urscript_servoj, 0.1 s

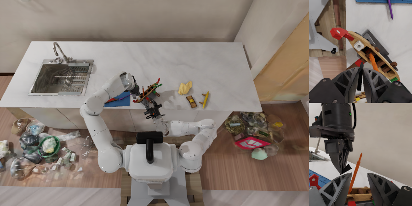R joints -31 -53 -12 -108 36 -8 -64, 477 26 215, 92 38 12, 34 -90 29, 26. L joints -28 -64 43 -71 120 -20 51, 543 94 191, 13 -31 -94, 99 2 13, 6. Camera -182 -29 1351, 48 1 -88, -2 -100 -2
servoj([-0.5429, -0.9192, -0.2078, -1.8910, 0.6369, -0.1452, -1.1254]) # right
rq_move(167) # right
servoj([-0.4841, -1.1091, 0.7501, -1.2337, 2.0870, -0.3504, 0.8958]) # left
rq_move(236) # left

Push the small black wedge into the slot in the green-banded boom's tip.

rq_move(169) # right
servoj([-0.4975, -1.1349, 0.7616, -1.2280, 2.1683, -0.2277, 0.9334]) # left
rq_move(255) # left
